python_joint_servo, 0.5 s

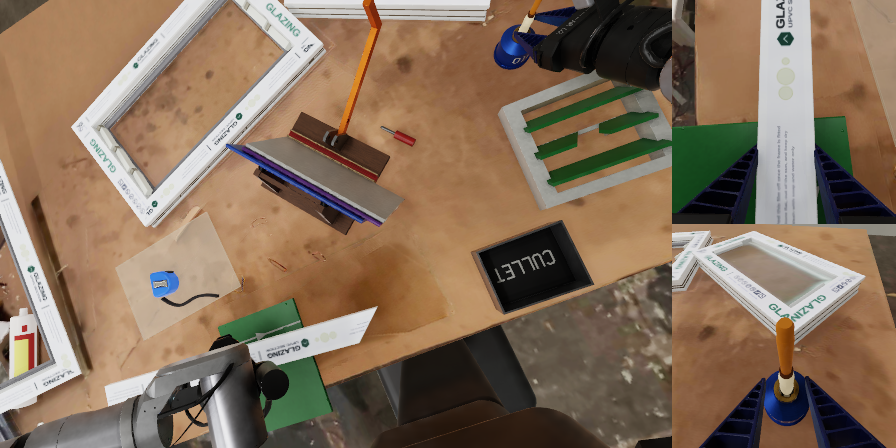R joints -15 -64 11 -82 -89 28 -120, 528 -418 90, 82 24 -52, 27 -96 -1, 41. L joints -75 72 -101 -142 56 96 -92, 193 345 54, 5 56 -83, 99 -10 -1, 53. Camera 258 -78 692, 16 17 -97, -39 -89 -22
right.servo_j([-0.262, -1.108, 0.199, -1.435, -1.559, 0.486, -2.088])
right.gripper.move(0.041)
left.servo_j([-1.309, 1.258, -1.769, -2.479, 0.982, 1.673, -1.602])
left.gripper.move(0.053)

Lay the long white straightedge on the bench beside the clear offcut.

right.servo_j([-0.045, -1.241, 0.111, -1.655, -1.508, 0.427, -1.766])
right.gripper.move(0.025)
left.servo_j([-1.376, 1.524, -1.845, -2.553, 0.776, 1.535, -1.176])
left.gripper.move(0.013)
